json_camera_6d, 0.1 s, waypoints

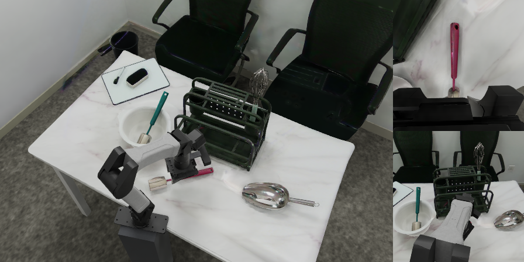R -98 175 1382, -2 51 86, 34 81 -48, 50. Camera 1302, 0 -59 -81
{"arm": {"position": [-0.098, 0.175, 1.382], "rotation": [0.940, -0.285, 0.189, 0.341, 0.809, -0.478], "gripper": 0.050}}

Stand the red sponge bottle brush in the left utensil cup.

{"arm": {"position": [-0.078, 0.170, 1.401], "rotation": [0.955, -0.288, 0.075, 0.293, 0.859, -0.421], "gripper": 0.050}}
